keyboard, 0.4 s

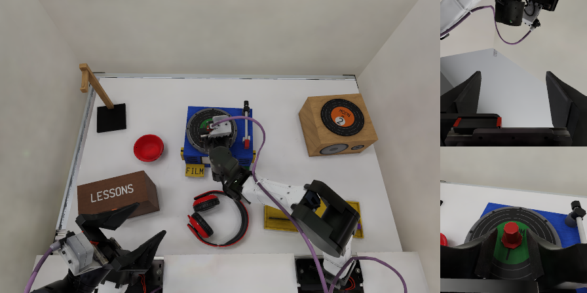R -11 722 394, -17 5 98, 99 0 17, 45. L -146 555 75, 63 -16 76, -73 21 65, 88. Camera 887, 2 91 41, 100 -2 0

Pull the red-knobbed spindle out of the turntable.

R> w1 x45
